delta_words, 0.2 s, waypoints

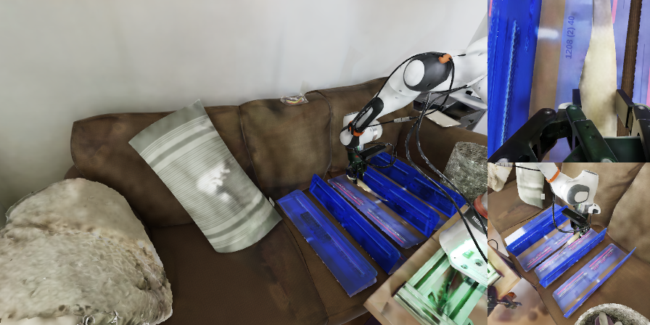R 623 754 915, 27 91 -31, -86 8 -50, 40. Camera 883, 3 59 81, 100 -5 0

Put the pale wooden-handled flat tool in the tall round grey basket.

R left 3 up 1 near 3 tipnear 1 close 39
